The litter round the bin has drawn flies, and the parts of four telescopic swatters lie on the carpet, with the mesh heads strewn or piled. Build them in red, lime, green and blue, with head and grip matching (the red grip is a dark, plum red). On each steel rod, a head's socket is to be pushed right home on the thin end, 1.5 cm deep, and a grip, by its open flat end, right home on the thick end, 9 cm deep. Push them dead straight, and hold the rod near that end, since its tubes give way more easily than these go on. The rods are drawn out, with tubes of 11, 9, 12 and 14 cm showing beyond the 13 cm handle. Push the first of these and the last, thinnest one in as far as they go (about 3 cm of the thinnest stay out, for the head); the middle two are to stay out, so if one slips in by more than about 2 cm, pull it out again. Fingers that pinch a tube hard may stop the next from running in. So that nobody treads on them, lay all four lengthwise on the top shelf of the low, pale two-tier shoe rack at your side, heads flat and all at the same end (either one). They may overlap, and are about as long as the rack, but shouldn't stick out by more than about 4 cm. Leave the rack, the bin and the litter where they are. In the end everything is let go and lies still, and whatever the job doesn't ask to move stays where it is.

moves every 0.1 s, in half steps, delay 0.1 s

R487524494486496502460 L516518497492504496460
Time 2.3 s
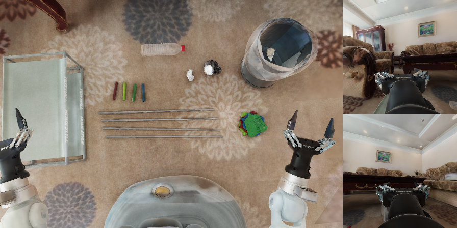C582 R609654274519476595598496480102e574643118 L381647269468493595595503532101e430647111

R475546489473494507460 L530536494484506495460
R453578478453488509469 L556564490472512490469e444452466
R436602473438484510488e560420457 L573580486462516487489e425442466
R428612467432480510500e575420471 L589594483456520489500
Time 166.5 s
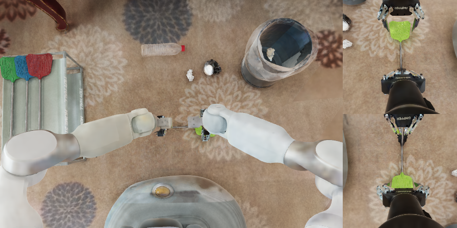C582 R541757270499600499495501600100e599622232 L500761269533594501505500400005e417627237

R561456501499500504500e551448483 L459476497498500507496
R545470502e533460491 L437444502501496508496
R534480501501498502500 L426420499501494508496
R513492496 L434396503499488504496
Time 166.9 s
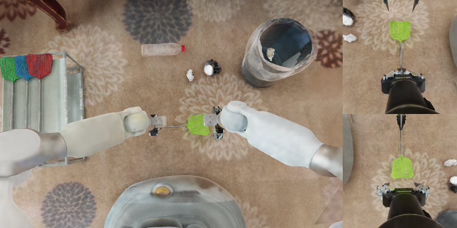C582 R551749271496600499495501600100e608614228 L489754270527596502508500400005e409621238

R509498497 L447382507500482500496e422410494
L453374511501480497496e427402490
L446376509499480498496
L437386508499474498496
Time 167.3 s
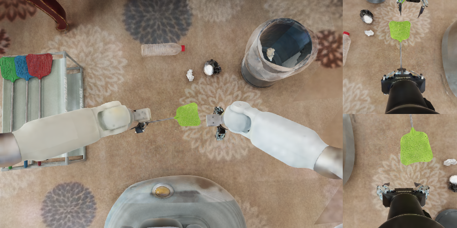C582 R553748271495600499495501600100e610612228 L476731272525597505522499402005e393603235

L430390512501470497496e431416456
Re495490510 L414406514501462497496e434418448
Re496490512 L399420519502456499496
L386452512500452500496
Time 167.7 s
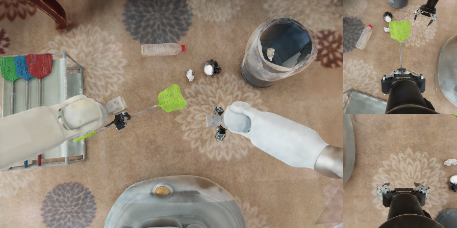C582 R553748271496600499495501600100e609612228 L459710275524596512546499411005e378588225

L390468517502450499496
L384488517502446499496e462468443
L384496517502446499496e472464452
L375500518501446502496
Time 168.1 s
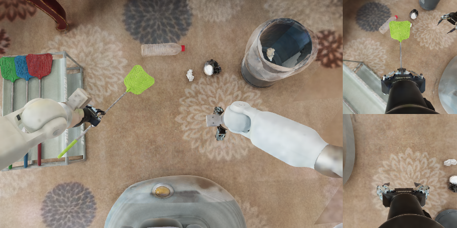C582 R553748271496600499494501600100e609611229 L435705279518596520576499435005e368584210

L372502521500446500496
L370506522502446499496
Re495490510 L368508522503446501496e487488468
Re495490510 L370510520503446501496e493486479
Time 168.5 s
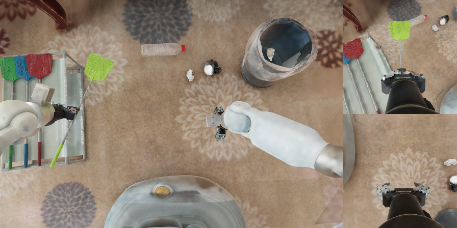C582 R553748271495600499495501600100e609611229 L409706282510596526595499469005e363582200

L366508523503446501496
L387518516501456502496
L414526514501468502496
L451530510500482500496
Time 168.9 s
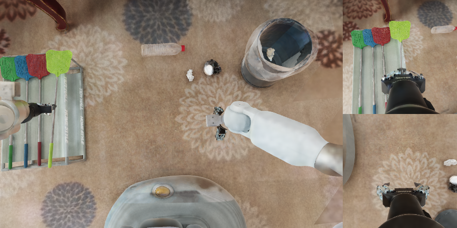C582 R553748271496600499494501600100e609610230 L386709285500596528600499503005e362581197

L469530508501490502496
L487532504e511500526
Re495490510 L492532501500496500496e511500528
Re495490510 L496518501
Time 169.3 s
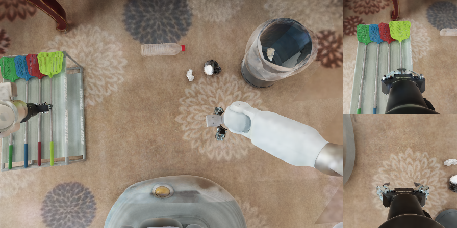C582 R553748271495600499495501600100e609610230 L380715286498596528599499511005e363582200

L497504503
hold
hold
hold
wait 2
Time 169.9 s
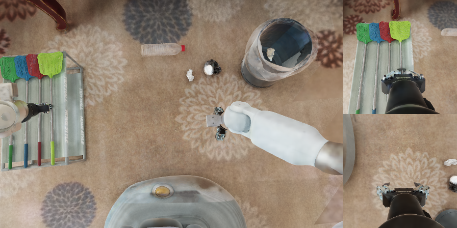C582 R553748271496600499495501600100e608609231 L380716286498596528599499511005e364582202

L500502500500500500516
L500502500500500500516
L500500500500500500513
hold
